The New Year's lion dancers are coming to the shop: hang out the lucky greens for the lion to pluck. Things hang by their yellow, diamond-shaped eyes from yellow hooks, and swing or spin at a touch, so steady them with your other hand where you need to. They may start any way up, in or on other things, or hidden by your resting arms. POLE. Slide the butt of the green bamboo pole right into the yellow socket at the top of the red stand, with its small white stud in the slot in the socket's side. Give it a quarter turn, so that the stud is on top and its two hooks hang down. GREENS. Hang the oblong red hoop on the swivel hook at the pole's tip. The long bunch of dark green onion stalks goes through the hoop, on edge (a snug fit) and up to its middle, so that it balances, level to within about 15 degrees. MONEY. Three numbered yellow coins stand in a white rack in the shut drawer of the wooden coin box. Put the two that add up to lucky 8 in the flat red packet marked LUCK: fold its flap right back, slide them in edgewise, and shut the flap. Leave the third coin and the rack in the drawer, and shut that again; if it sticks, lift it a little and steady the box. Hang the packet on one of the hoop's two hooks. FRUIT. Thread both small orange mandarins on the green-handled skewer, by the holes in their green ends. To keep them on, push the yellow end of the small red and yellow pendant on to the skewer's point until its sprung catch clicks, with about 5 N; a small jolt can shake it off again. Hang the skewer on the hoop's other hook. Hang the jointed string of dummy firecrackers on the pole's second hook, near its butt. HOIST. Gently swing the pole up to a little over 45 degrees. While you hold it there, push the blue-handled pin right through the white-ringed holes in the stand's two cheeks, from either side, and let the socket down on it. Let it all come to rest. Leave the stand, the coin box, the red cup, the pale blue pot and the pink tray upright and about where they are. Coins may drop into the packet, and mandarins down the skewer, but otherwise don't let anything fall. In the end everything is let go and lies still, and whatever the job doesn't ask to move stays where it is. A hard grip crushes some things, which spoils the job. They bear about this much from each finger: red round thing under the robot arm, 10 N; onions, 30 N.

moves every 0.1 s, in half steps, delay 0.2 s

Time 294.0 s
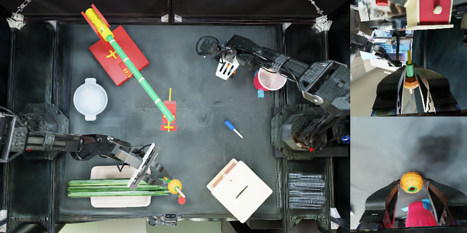C586 R557745314517598490549501587041 L502705215585518450551499586011

R453404426502532515490
R450412411501536516490
R455420400500538514490
R460424397497538514490
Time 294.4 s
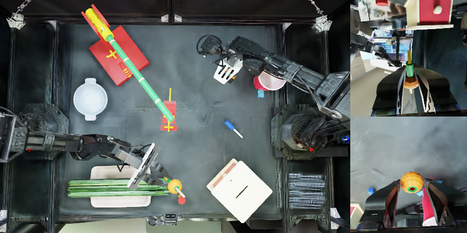C586 R551729303509599488565503576041 L502705215585518450551499586011

R460424397497538514490
R462426396497538514490
R461428394497538514490
R461426394498538515490
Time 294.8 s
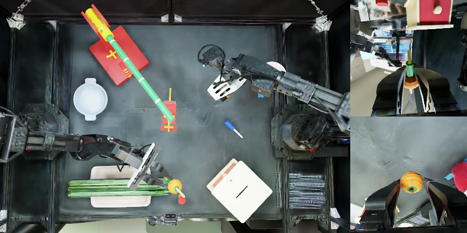C586 R542715282497599486584510554041 L502705215585518450551499586011

R460426397497538514490
R459424398498538515490
R455422400498538515490
R452418400499538517490
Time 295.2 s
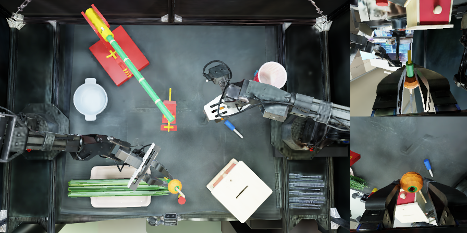C586 R537706266489598486593515532041 L502705215585518450551499586011

R452418400499536517490
R452416400500536519490
R454416401501536516490
R452416400499536517490
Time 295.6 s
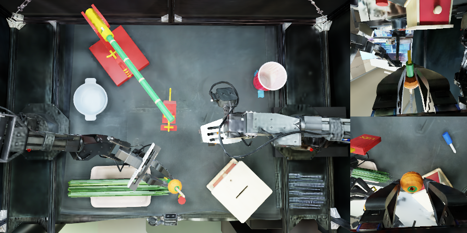C586 R530694247479597489597522507041 L502705215585518450551499586011

R452420400501538516490
R452422400501538516490
R454422399501536516490
R454422401500536514490
